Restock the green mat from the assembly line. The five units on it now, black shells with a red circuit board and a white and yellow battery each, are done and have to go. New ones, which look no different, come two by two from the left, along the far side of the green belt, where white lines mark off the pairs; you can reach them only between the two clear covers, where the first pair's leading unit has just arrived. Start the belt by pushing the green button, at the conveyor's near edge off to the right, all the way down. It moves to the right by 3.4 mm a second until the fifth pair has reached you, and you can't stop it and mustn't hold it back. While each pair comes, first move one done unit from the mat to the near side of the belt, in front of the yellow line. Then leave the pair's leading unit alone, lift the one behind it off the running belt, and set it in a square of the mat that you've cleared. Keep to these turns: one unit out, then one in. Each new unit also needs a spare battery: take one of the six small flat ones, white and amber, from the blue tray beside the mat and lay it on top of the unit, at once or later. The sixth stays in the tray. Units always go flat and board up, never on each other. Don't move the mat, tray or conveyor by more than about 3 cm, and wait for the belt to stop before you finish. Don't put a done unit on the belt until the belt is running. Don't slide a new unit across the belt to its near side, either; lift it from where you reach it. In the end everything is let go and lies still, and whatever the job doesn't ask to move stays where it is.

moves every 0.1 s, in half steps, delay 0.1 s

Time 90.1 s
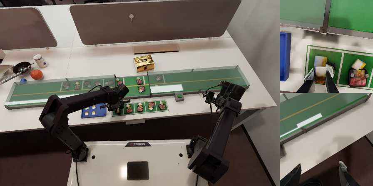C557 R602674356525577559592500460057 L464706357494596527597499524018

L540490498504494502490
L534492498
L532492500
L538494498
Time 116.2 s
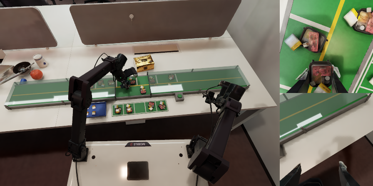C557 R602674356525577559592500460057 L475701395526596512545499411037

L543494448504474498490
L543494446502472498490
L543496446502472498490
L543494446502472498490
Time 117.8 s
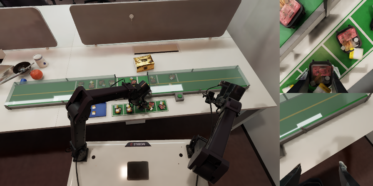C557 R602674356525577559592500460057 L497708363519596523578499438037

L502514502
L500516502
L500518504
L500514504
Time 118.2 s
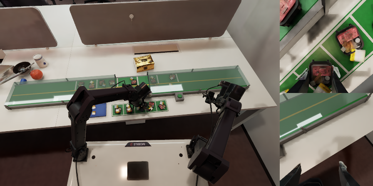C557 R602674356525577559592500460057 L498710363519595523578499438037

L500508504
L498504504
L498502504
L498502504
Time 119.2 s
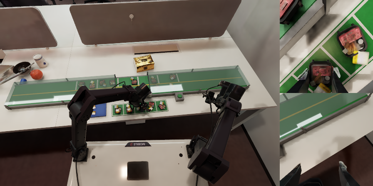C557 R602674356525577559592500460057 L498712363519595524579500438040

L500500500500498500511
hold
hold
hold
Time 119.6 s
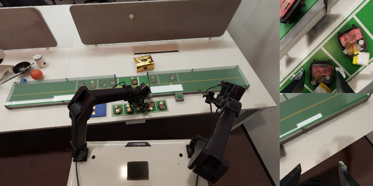C557 R602674356525577559592500460057 L498712363519595524579500439051

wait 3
L494480498
L486460497
L462456494500494500500
L444462493500488498500
L429482488500484500500
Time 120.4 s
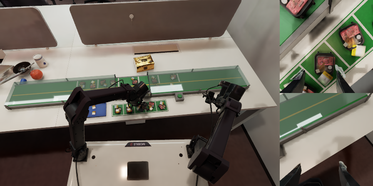C557 R602674356525577559592500460057 L492705362518595524581500441051

L425494486500482502500
L427498488500480500500
L430498490500480498500
L430496492502478498500
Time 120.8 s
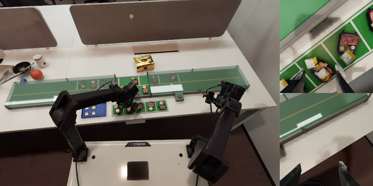C557 R602674356525577559592500460057 L478705359514596525587500452051

L430496492502478498500
L428498492502476498500
L428498490502476498500
L428498490500476500500
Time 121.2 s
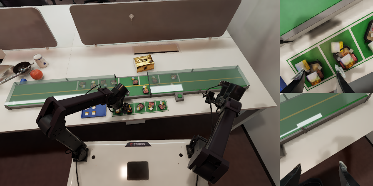C557 R602674356525577559592500460057 L464705356510596527594500465051

L428500490500476500500
L427502488500478500500
L425502486500478500500
L427500486500478500500
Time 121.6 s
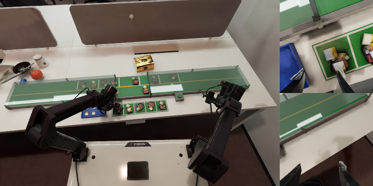C557 R602674356525577559592500460057 L452706355507596529598500478051

L429500484500480500500
L431500484500482500500
L439502485498486500500
L457502488498492498500
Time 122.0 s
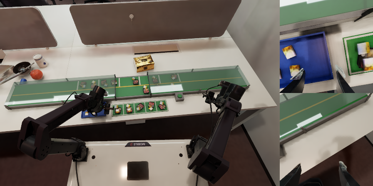C557 R602674356525577559592500460057 L438705352502595530600500493051

L466502490498496498500
L470502490498496500500
L474502491
L478500493500498500500
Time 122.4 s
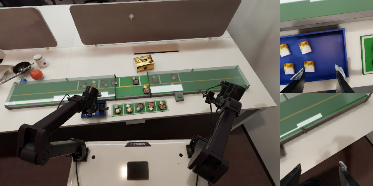C557 R602674356525577559592500460057 L431706351500595530600500498051

L482500495500498498500
L486500495
L486502493498500498500
L486502493
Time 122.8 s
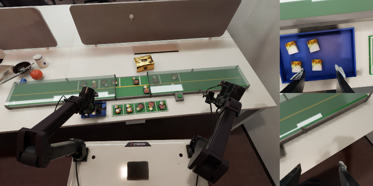C557 R602674356525577559592500460057 L427706350500595530600500500051

L486502493498498500500
L492500496
L498500496
hold
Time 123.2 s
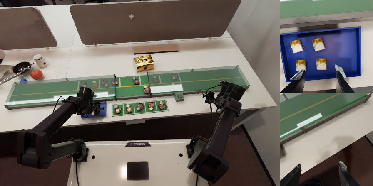C557 R602674356525577559592500460057 L425706350499596529600500502051

hold
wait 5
L500510504500500498482
L500520508500500500482
L499522512502500500489
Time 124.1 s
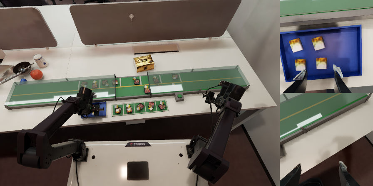C557 R602674356525577559592500460057 L425708349500596528600500501035

L499516514
L499508510
L500510508
L500514504
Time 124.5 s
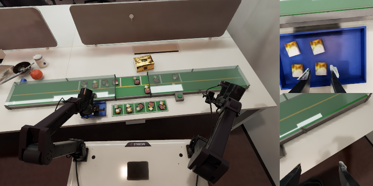C557 R602674356525577559592500460057 L425710350500596529600500501033

L500516504
L500514506
L500508506
L500502506
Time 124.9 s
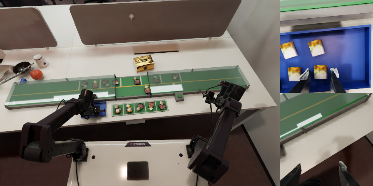C557 R602674356525577559592500460057 L425713351500596529600500501033

hold
hold
hold
L498502502500500500466
L498502502500500500466
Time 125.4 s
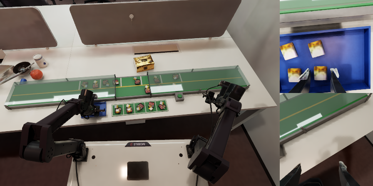C557 R602674356525577559592500460057 L425713351500595530600499501019

L498502500500500500480
L498502498500500500482
L498502498500500502482
L498502498500500502482
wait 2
L500486500
L502470500
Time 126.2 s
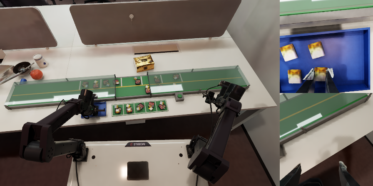C557 R602674356525577559592500460057 L425713351500595530600500501018

L526458503498502500490
L552452511500506498490
L569468512500510496490
L571482512500510498490
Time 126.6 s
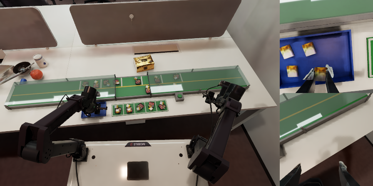C557 R602674356525577559592500460057 L431707352500596529600500497018

L575490514500510498490
L577490518502510498490
L577490518504510498490
L577490520504512498490
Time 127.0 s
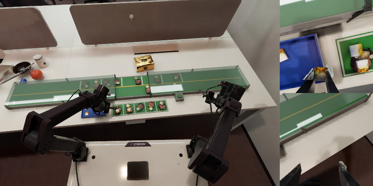C557 R602674356525577559592500460057 L446706354503596528599501487018

L579490520504512496490
L579490520502514496490
L579490518502514496490
L579490518502514498490
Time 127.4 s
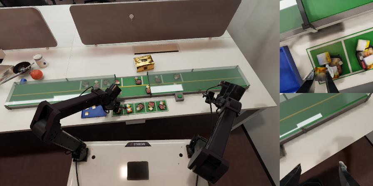C557 R602674356525577559592500460057 L459706357506596527598500478018

L579490518504514498490
L579488518504514496490
L579488516502514496490
L579488516502514496490
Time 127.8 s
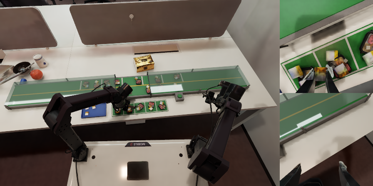C557 R602674356525577559592500460057 L475706360509596528595500467018

L579490514500514498490
L575492512500512498490
L550492507500508498490
L542492504500506498490
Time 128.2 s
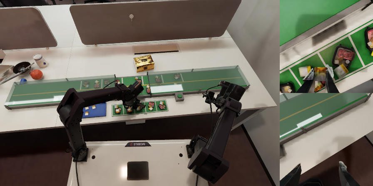C557 R602674356525577559592500460057 L487706363511596527592500461019

L544492506500506498490
L548492507502506498490
L538496504
L530498506500502498490
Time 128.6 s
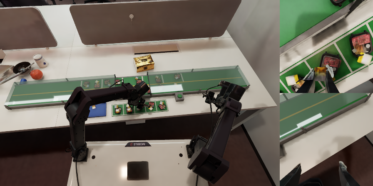C557 R602674356525577559592500460057 L494706364512596527590500457019

L524498505
L522496503500502498490
L518494501
L512500501
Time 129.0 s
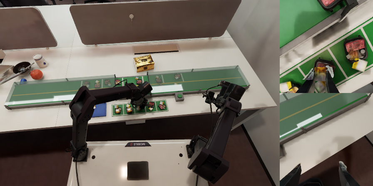C557 R602674356525577559592500460057 L498708365512596526590500456019

L508502500
L510506501
L510504501
L508498500
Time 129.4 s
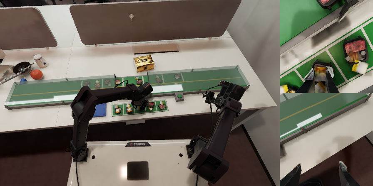C557 R602674356525577559592500460057 L498710365512596526590501456019

L508494500
L508494500
L508494500
L508494500
L508494500
L506496500
L502496500
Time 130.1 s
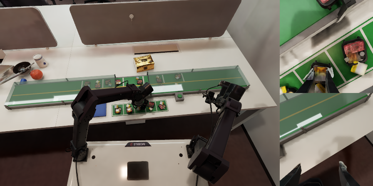C557 R602674356525577559592500460057 L499710365513596526590500456019

hold
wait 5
L500500500500500500514
L500498500500500500513
L500498500500500500511
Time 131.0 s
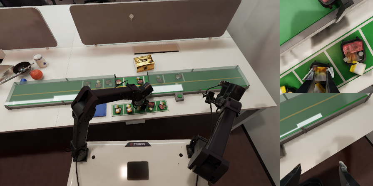C557 R602674356525577559592500460057 L499709365513596526590500456024

hold
hold
hold
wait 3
L508486500500498500524
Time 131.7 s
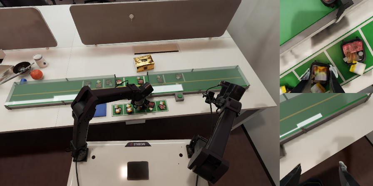C557 R602674356525577559592500460057 L499709365513596526590500456031

L518470501500498500524
L536474502500490500514
L540492500500482502500
L532504498498482504500
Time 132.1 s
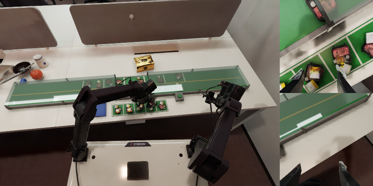C557 R602674356525577559592500460057 L506704366514595527592498461055

L524504499498482504500
L522504503500484502500
L518506501500486504500
L514508499500488504500
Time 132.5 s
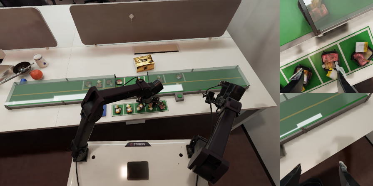C557 R602674356525577559592500460057 L511703366511595528595498470055

L510506501502492504500
L510506501502494502500
L512506503502494502500
L512506501500494502500
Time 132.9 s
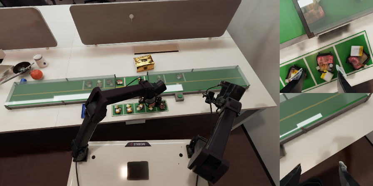C557 R602674356525577559592500460057 L513703366510595528596498474055

L508506500500494504500
L502506500
L498508500
L498508500
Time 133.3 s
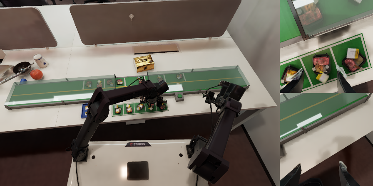C557 R602674356525577559592500460057 L515703366509596528597498477055

L498506500
L498504500
hold
hold
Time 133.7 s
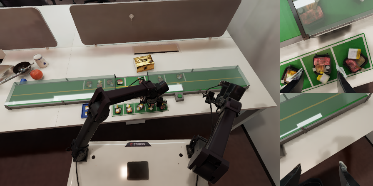C557 R602674356525577559592500460057 L515704366507596529597499477055

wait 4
L502514502500496500500
L502522506500492500500
L504524508500492500500
L504520508500492498500
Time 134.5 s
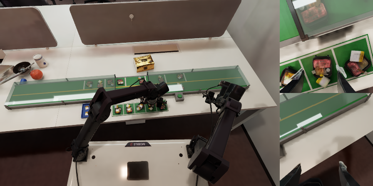C557 R602674356525577559592500460057 L515707366506596528598500480055

L502512506500494498500
L502510506
L500514504
L500518504
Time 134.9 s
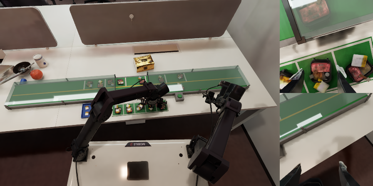C557 R602674356525577559592500460057 L515709367506596529598500482055

L500518504
L500510504
L498504504
L498502504
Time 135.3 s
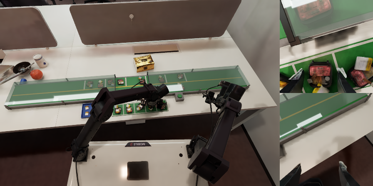C557 R602674356525577559592500460057 L515712367505596528598500482055

hold
L500498504
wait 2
L500500502502498500467
L500500500502498500467
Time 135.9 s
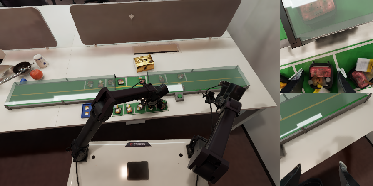C557 R602674356525577559592500460057 L515712367505596529598500482048

L500500500500500500480
L502500500500500500487
L502500498500500500487
L500500498500500500487
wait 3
L500478500
L500458500500502500490
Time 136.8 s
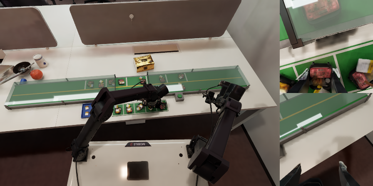C557 R602674356525577559592500460057 L515712367505596529599500483036

L498438502500508498490
L496426502500512500490
L485430515500518500490
L473440527498520500490
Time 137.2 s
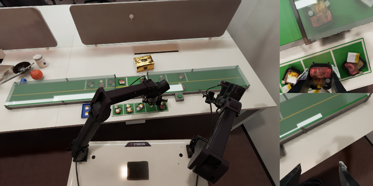C557 R602674356525577559592500460057 L515701368507595529598500478036

L460464542498522502490
L455478552500522502490
L455492552500524500490
L457496552500526498490
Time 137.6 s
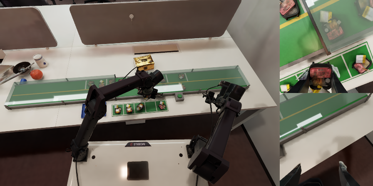C557 R602674356525577559592500460057 L506696377509596527594501466036

L459500554500526498490
L461502554502524498490
L478500533502516498490
L483508527500514498490
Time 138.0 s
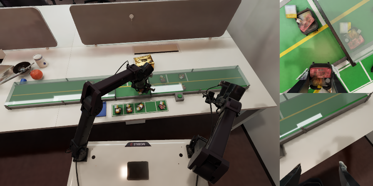C557 R602674356525577559592500460057 L499696386512596526590501456036

L485512525500514498490
L480516531500514498490
L485524523500510500490
L493526514500508498490
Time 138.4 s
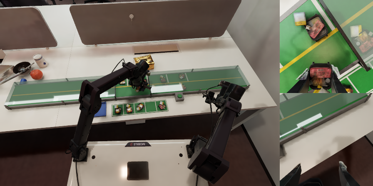C557 R602674356525577559592500460057 L495698391514595526586501450036

L502524506498506498490
L500518508
L500514506
L502514504
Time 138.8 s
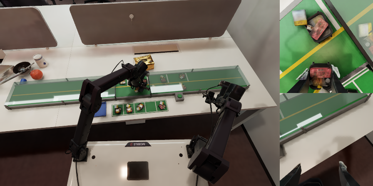C557 R602674356525577559592500460057 L494702392515596525585501447036

L504518502
L502520502
L502514502
L502508502
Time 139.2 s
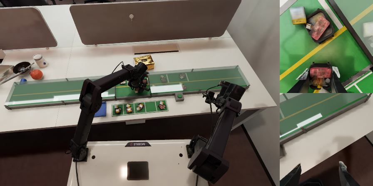C557 R602674356525577559592500460057 L494704392515596525585501447036

L502504502
L502504502
hold
hold
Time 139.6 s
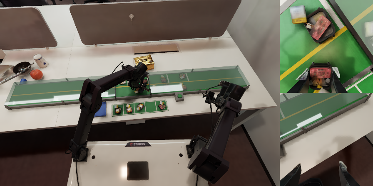C557 R602674356525577559592500460057 L494705392515596525585500447036

hold
hold
L504500500500502500520
L506500500500500500520
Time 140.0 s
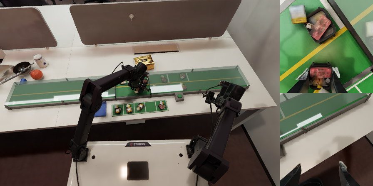C557 R602674356525577559592500460057 L495705392516596525585500447038

L506498500500500500514
L504498500
L502498498
hold
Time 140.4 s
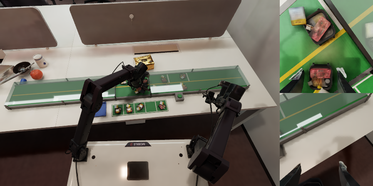C557 R602674356525577559592500460057 L495705393516596525585500447054

hold
hold
hold
hold
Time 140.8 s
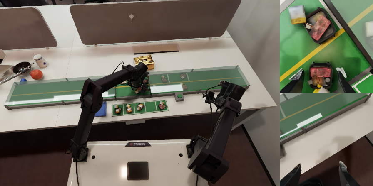C557 R602674356525577559592500460057 L495705393516596525584500446054

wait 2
L494480502
L490462505
L469460516500490500500
L449466523498484502500
L434478531496478502500
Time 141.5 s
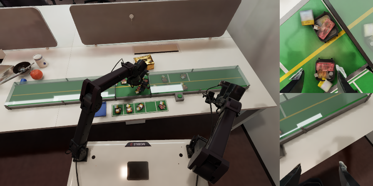C557 R602674356525577559592500460057 L493700394515596524586500449054

L432484534496474502500
L434492531496474502500
L444498527496478502500
L459504518496484502500
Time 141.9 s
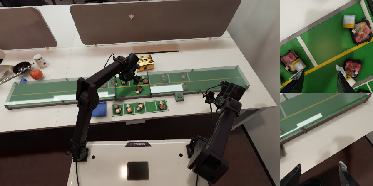C557 R602674356525577559592500460057 L481697401510596524593499463054

L465502514496488502500
L471500513498490502500
L473500513498490502500
L475502511498492502500
